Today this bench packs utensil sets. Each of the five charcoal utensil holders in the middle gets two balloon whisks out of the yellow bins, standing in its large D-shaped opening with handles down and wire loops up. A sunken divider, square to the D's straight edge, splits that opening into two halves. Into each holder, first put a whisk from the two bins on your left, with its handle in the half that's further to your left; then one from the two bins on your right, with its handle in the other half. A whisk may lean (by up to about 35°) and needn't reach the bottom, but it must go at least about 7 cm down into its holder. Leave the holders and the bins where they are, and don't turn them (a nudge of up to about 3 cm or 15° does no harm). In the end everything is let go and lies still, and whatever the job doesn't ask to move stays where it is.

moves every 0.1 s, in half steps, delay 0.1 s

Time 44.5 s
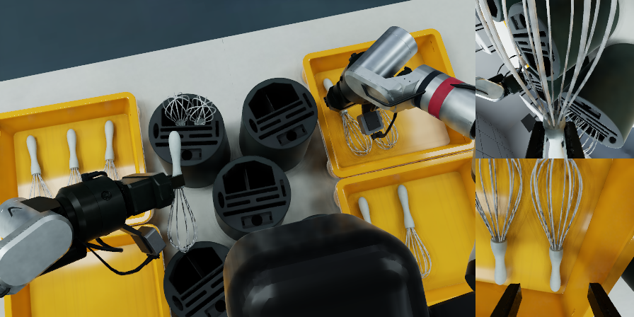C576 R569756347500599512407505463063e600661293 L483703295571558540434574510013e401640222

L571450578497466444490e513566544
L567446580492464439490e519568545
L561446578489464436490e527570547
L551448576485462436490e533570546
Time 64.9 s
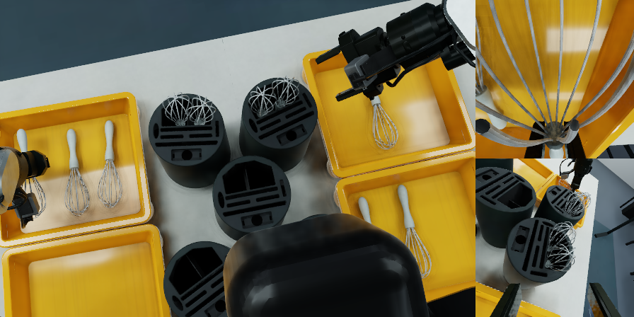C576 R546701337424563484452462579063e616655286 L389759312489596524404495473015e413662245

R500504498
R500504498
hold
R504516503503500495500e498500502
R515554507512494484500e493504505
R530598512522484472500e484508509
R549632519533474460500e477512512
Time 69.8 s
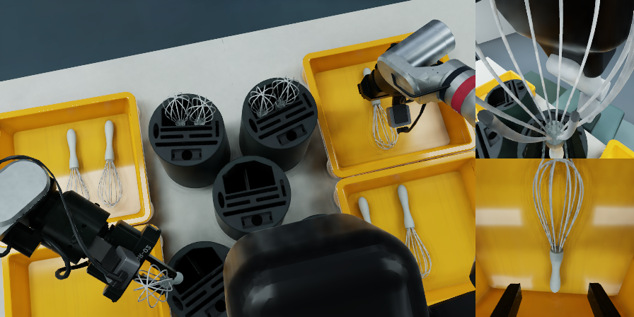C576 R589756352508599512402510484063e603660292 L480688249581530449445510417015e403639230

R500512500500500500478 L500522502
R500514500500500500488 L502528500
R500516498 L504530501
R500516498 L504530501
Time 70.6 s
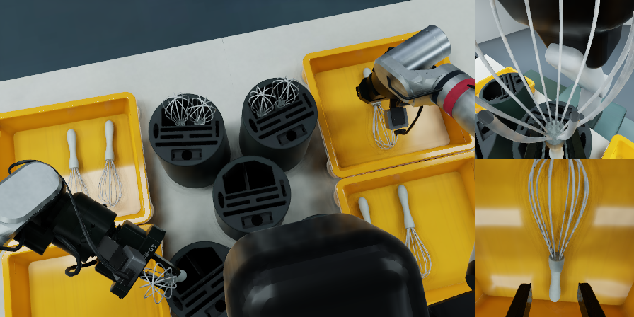C576 R589761352509599512402510484042e600664292 L481699249581530449444510418015e404644234

R500514500 L504530499
R500514500 L504530499
R500514500 L502528500
R498514502 L502528500
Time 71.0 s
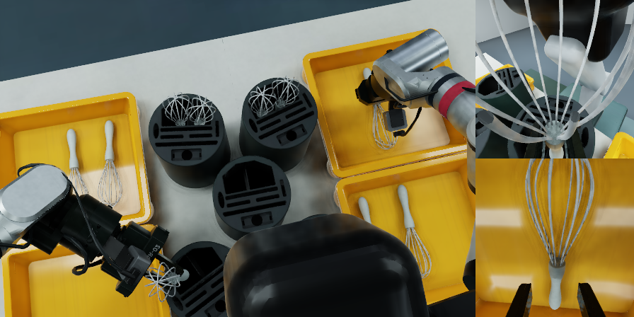C576 R590764352509599512402511484042e598666292 L481704250581530449444510418015e405647236

R498514502 L504530501e509510516
R498514502 L504530499e509508516
R500514500 L504528503
R500514502 L504528503
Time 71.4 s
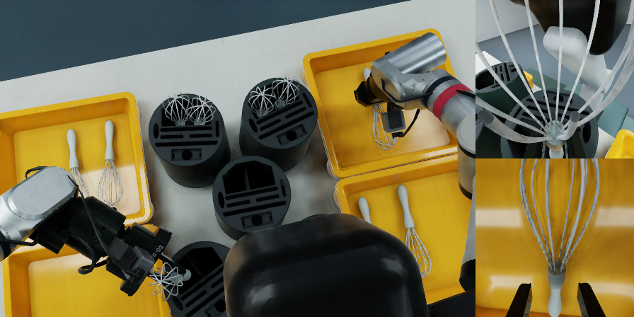C576 R590767352509599512402511484042e596668292 L482710250581530449444510417015e406649238

R500514502 L504528501
R498514502502502500495 L502520498498500500514
R498514500500502500495 L502512498498500500505
R500510500500500500487 L502510498
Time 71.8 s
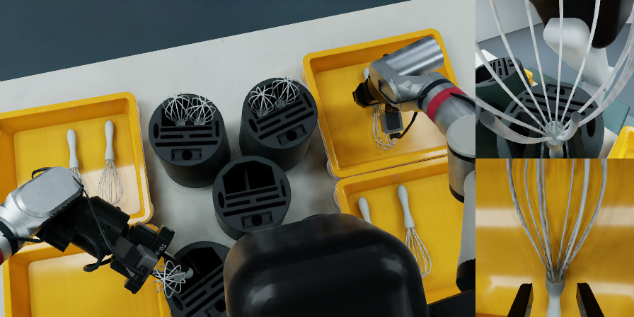C576 R589769352509599512402511484038e594670291 L482714251581530449445510417019e407652240

R500508500500500502489 L500508498
R500506500500500502488 L500508498
R500506500500502500493 L501506496
R500504500500502500476 L501504496500500500540
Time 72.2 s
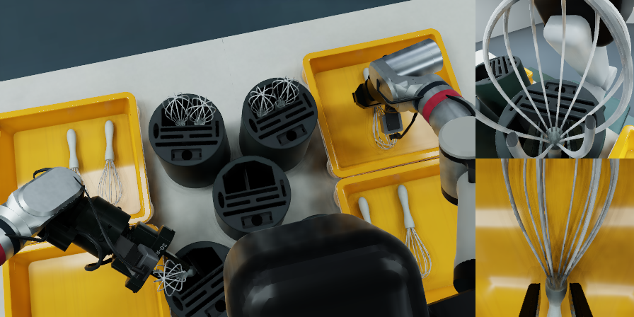C576 R590771352509599512402511484023e592672291 L482715251581530449445510417020e408653240

R498502500500500500479 L500502498500500500540
R498500500502500500487 L500502498500500500530
R498500500502500500487 L500502498500500500511
R502500498500500500487
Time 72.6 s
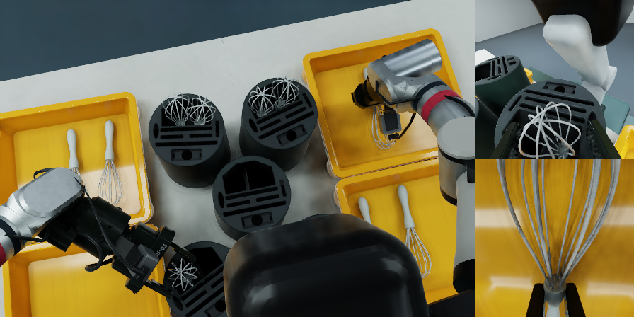C576 R589771353509599513402511484014e591672291 L482715251581530449445510417062e408653240

hold
hold
hold
R502490498 L498490502
R502478500 L495478503
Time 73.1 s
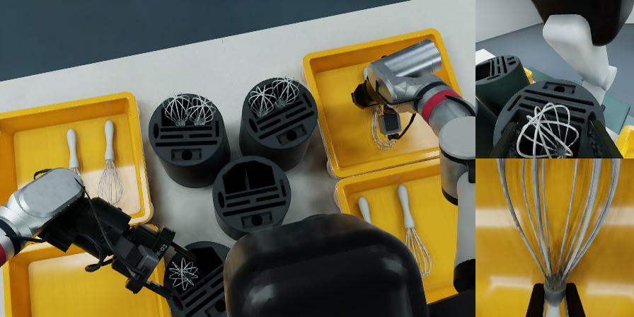C576 R590770352509599512402510485014e593671291 L482715250581530449445510417062e408652240

R500472502 L492472507
R498470502 L492470507e498472502
R498470500 L492470507e498472502
R498470502 L492472507
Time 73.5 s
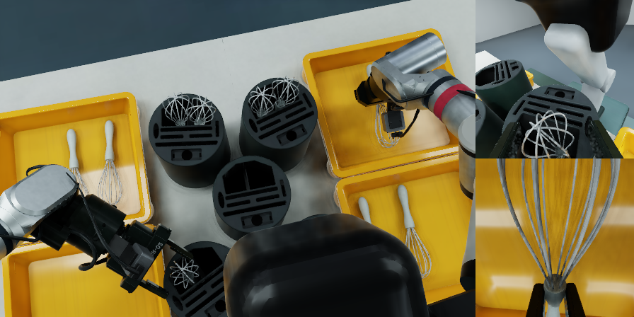C576 R590765352509599512402511485014e598666292 L481709251581530449445510417062e407649239

R498470502 L492472507
R500470502 L492472507
R500482502 L495482505
R498494502 L498492502
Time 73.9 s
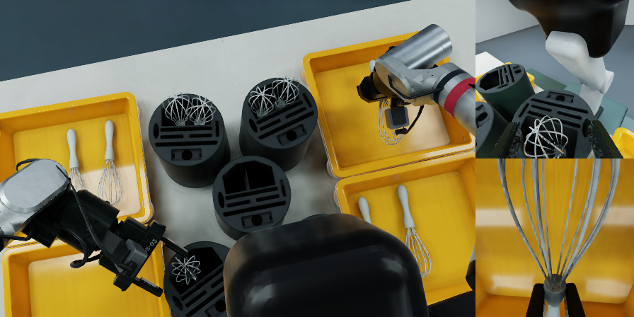C576 R590759353509599512402511485014e601663292 L480705252581530449445510417062e406646239

hold
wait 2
L491512512509502504500e500498502
L465544540534506513500e501494504
L429576577560510525500e503490505
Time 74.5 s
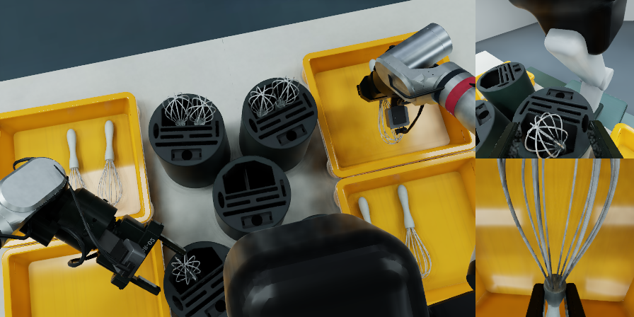C576 R589759352509599512402511484014e601662292 L476709255578539451442517420062e406645239

L398586605575516532500e503490507
L384574614574520536500e503490507
L392550604560518533500e503490505
L426524570538512522500e501492504
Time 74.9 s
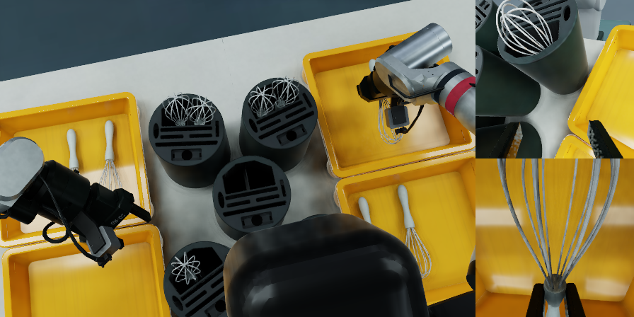C576 R589759352509599512402511484014e601662292 L456723274561573469427535441062e407643240

L469508528514504509500e502496502
L494500507
hold
hold
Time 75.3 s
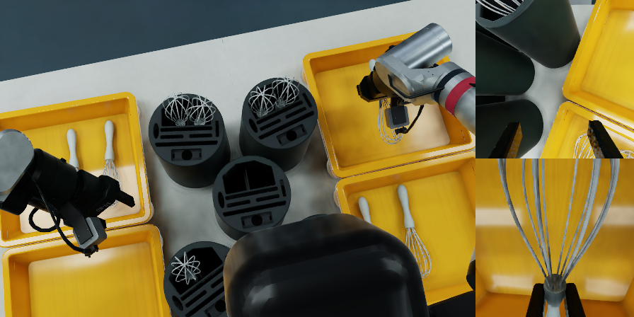C576 R589759352509599512402511484014e601662292 L450725280555580476423537448062e407643241

hold
L493514513504502503500e503506507
L477546540513506515500e513518523
L460582573527514528500e526532542
L448602599535522538500e537542555
L443606617540526543500e548550561
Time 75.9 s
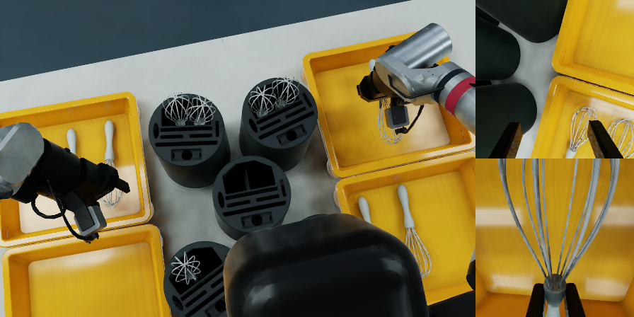C576 R589759352509599512402511484014e601662292 L443737292540590485414531459062e411647246

L448594620540530543500e555550559
L459572608534532540500e555546550
L476550587528528532500e547538537
L489528553517518518500e530524521
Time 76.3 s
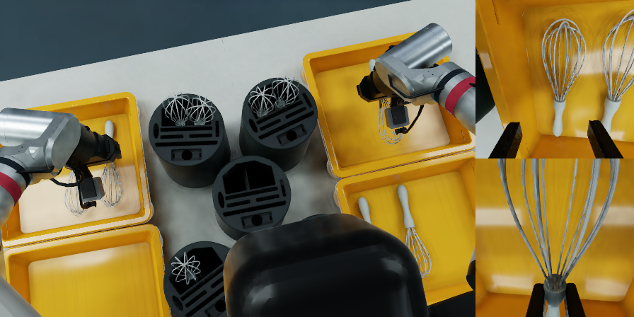C576 R589759352509599512402511484014e601662292 L432755319507599510401508488062e421656257

L496514518505508507500e512512509
L498506502
L503504496
L503502496
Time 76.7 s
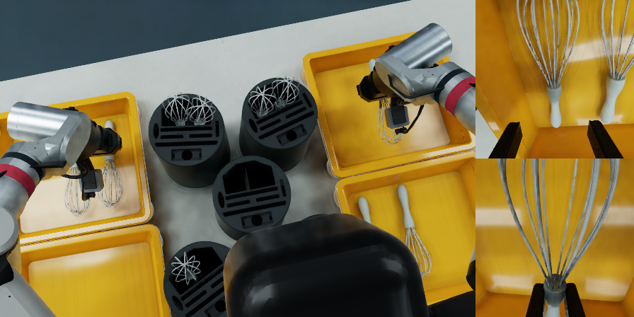C576 R589759352509599512402511484014e601662292 L431756321504599512400505492062e424658259

L503502496
L500502498
hold
hold
hold
L500502498
L500502498
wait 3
R489494496497504505490e504498499
R456476485492514519490e515488499
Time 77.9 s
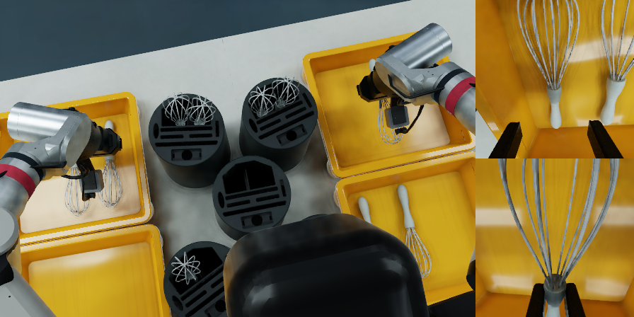C576 R589759352508599512402510485014e602662292 L431756321504599512400505492062e424658259

R414444472488528538490e528474496
R380404460481534551490e540460494
R363360451474534556490e543454491
R357320439470528557490e546448487
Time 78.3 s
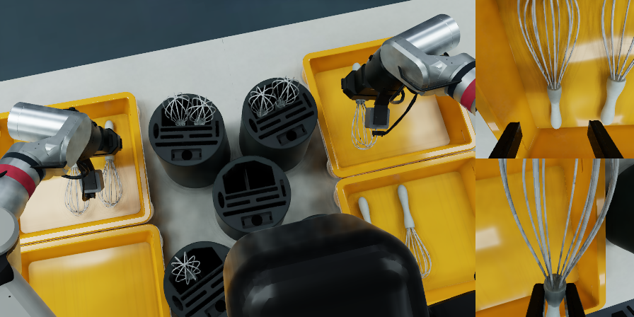C576 R570744344481598500402481507014e608656291 L431756321504599512400505492062e424658259

R371292424468518555490e547444481
R397284407468506546490e546444477
R428296395470498535490e540448476
R455328394477492524490e534456474
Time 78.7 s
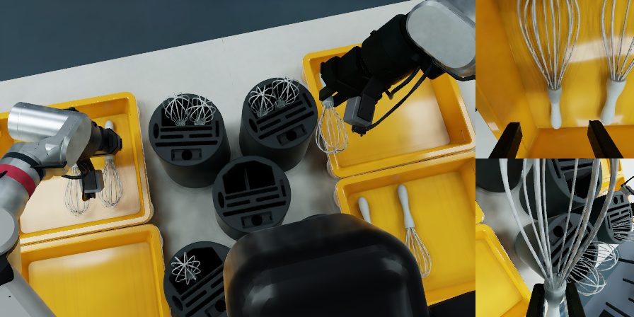C576 R544697323445580478418451529014e618644286 L431756321504599512400505492062e424658259

R478374412485490513490e527466479
R491428445492492507490e515480487
R498472479e505492495
R499494496
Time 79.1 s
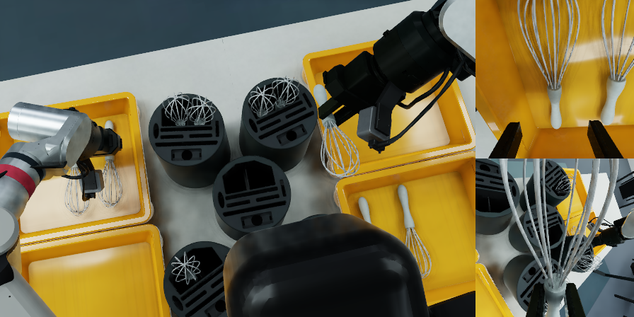C576 R541680311441575469419448528014e622639283 L431756321504599512400505492062e424658259

hold
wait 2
R482508490493502503490e495510505
R439536461474506507490e480534516
R387566417451508510490e459568528
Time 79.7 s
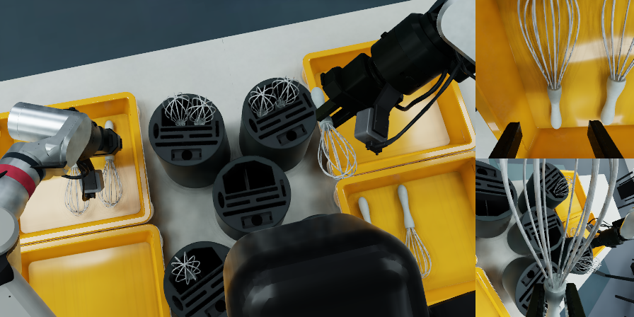C576 R535682308438571466421448534014e619643285 L431756321504599511400505492062e424658259

R355580373430510510490e442596531
R344570338416512509490e434610523
R354548322411512504490e429612507
R377522327416508499490e431604496
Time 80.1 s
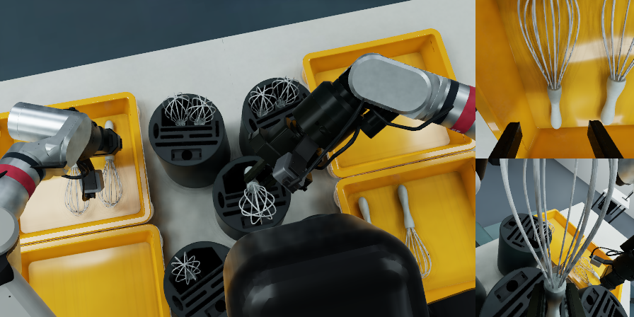C576 R503695277430539440429474566014e608661289 L431756321504599512400505492062e424658259

R409502358433504496490e443582488
R448496409458502497490e465550491
R481498463484500499490e487520495
R497502493
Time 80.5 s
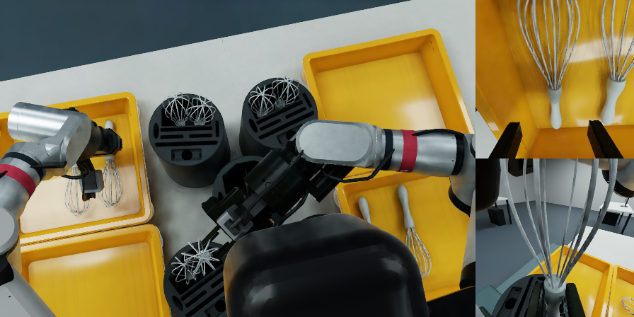C576 R491695258429519432431498572014e599674288 L431756321504599511400505492062e424658259

hold
hold
hold
R502510502 L500510500500500500478
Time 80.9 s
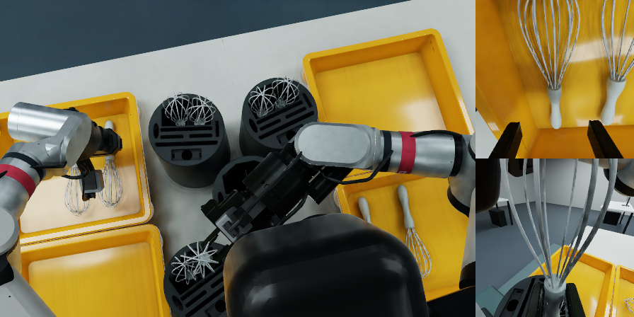C576 R491696257430519432430499572014e599674288 L431756321504599512400505492062e424658259

R503520505 L502518498500498500478
R503526505 L502522498500498500488
R502528502 L500522502
R502530500 L500522502
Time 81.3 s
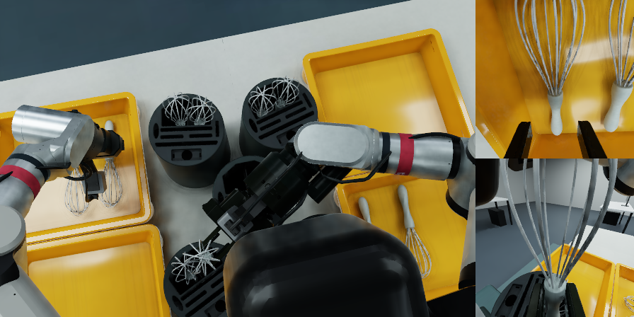C576 R491699258429519432430498572014e599676287 L432760321504599511400505491042e425661260

R500530500 L502520502
R500530498 L502520502
R500530498 L500522502
R500530498 L500522500
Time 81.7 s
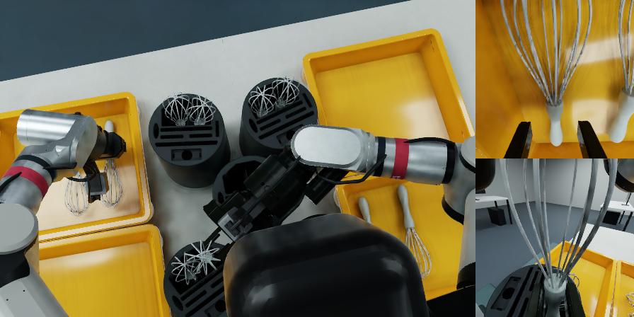C576 R491705258429519432430498572014e598679285 L432764321504599511400505491042e428664260

R500530500 L500520502
R502530498 L502520502500500498494
R502530498 L502520502500500498494
R500522498498500500514 L500518502500498500487
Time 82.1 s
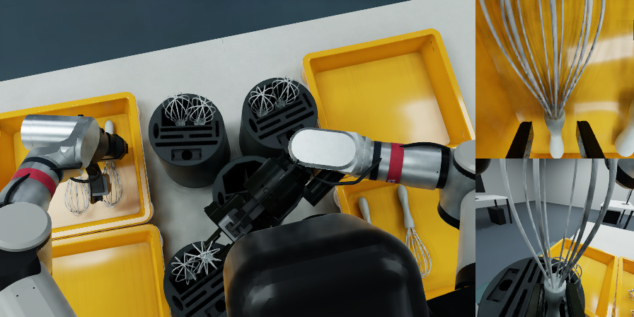C576 R491710258429519432430498572014e597681284 L432769321505599511400506492038e431668261

R500516500498500500506 L500514502500498500489
R500512500 L500508500500500500488
R500510498 L500506500500500500493
R500506498500500500540 L500502502502500500476
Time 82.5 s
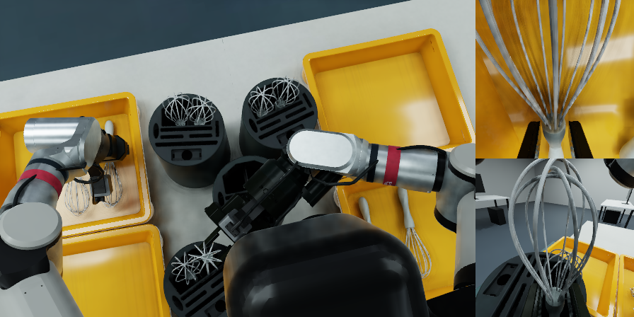C576 R491713258429518432430499572021e596683283 L432771321505599511401506491023e433671261

R500504498500500500540 L500502500500500500479
R500504498500500498529 L500500500500500500487
R502502498500500498510 L500500500500500500487
L500500500500500500487
